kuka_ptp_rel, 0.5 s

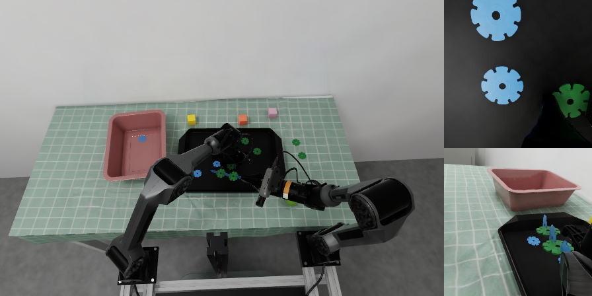R joints 17 87 -9 -48 -61 3, 210 -74 148, 45 84 -30, 89 -42 15, 1. L joints -45 134 -106 2 64 -46, 327 -39 16, 0 -3 -100, -1 -100 3, 31. Camera -111 20 932, 49 -3 -87, -8 -100 -1

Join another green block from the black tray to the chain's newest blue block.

R: GRIP(0.0)
L: PTP_REL {A1 1.41, A2 -9.47, A3 5.91, A4 1.39, A5 -2.41, A6 29.16}
L: GRIP(24.7)
